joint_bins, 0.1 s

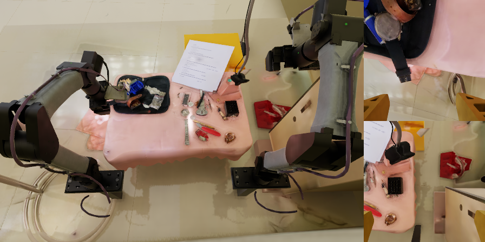R joints -12 78 99 -84 -5 -12, 276 -354 319, 46 0 -89, 1 -100 1, 93. L joints -8 85 61 -55 0 77, 287 275 113, 19 -2 -98, -98 -11 -19, 58. Camera -187 -27 835, 47 1 -88, -2 -100 -2

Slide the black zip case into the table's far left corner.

128 128 128 128 128 128 255 142 120 131 113 132 116 254
